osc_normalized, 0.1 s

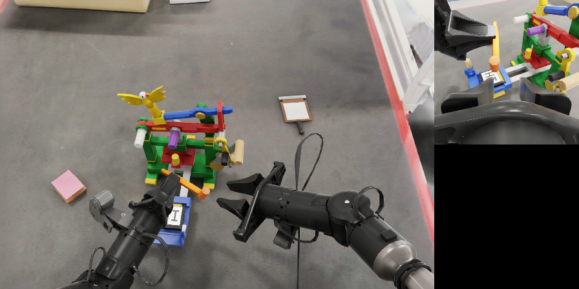R 312 -43 198, 42 80 -43, 88 -47 -1, 33. L 334 63 206, 91 -41 -6, 8 33 -94, 7. Camera 22 -23 795, 56 0 -83, 1 -100 0

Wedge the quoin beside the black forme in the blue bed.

[0.000, 0.000, 0.000, -0.001, -0.002, -0.004, 0.26, 0.002, 0.003, -0.004, 0.000, 0.000, 0.000, 1.00]
